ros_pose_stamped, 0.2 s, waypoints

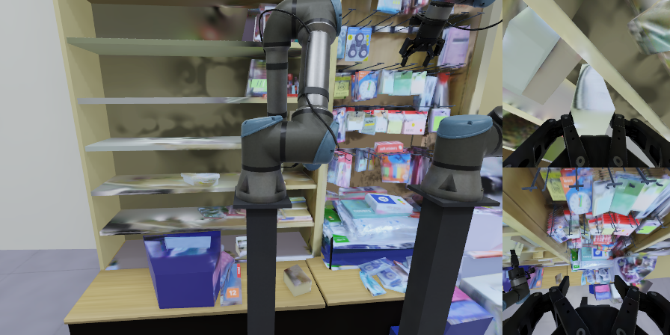R 371 -352 1025, 48 1 -88, 0 -100 0, 88. L 531 152 739, 93 27 26, -2 73 -69, 63. Camera -716 333 887, 97 -2 -25, -2 -100 0
right_pose: {position: {x: 0.3709, y: -0.3516, z: 1.0249}, orientation: {x: -0.968, y: -0.002, z: -0.250, w: 0.003}}
right_gripper: {position: 0.0876}
left_pose: {position: {x: 0.5306, y: 0.1523, z: 0.7394}, orientation: {x: -0.311, y: 0.524, z: -0.199, w: 0.768}}
left_gripper: {position: 0.0626}

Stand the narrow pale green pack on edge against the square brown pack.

left_pose: {position: {x: 0.5324, y: 0.1402, z: 0.7354}, orientation: {x: -0.204, y: 0.553, z: -0.122, w: 0.799}}
left_gripper: {position: 0.0229}
